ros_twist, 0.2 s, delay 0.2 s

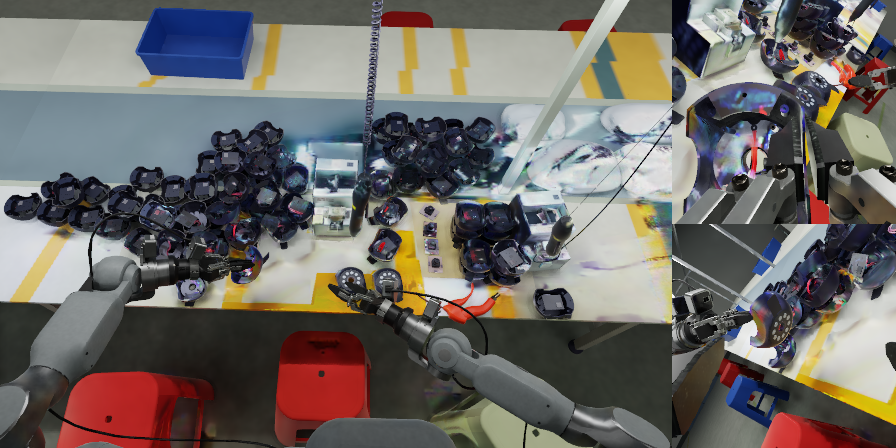R 452 49 167, 53 84 -14, 41 -40 -82, 99. L 497 265 171, 27 -90 -35, -73 -43 54, 5. Camera 64 43 1148, 49 1 -87, 3 -100 0

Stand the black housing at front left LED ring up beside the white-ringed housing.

right_twist: {linear: {x: 0.026, y: 0.107, z: 0.004}, angular: {x: 0.82, y: 0.01, z: 0.11}}
right_gripper: {position: 0.100}
left_twist: {linear: {x: 0.014, y: -0.081, z: 0.077}, angular: {x: -0.85, y: 0.31, z: 0.50}}
left_gripper: {position: 0.000}
